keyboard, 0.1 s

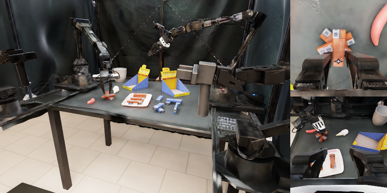R 36 78 1032, -77 57 28, 34 0 94, 47. L -236 307 1010, -1 100 0, -98 -1 -18, 24. Camera 350, 0 32 95, 100 0 0

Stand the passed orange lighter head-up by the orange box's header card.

R> a1 x1 L> d4 r13 k1 q1 l1 x24
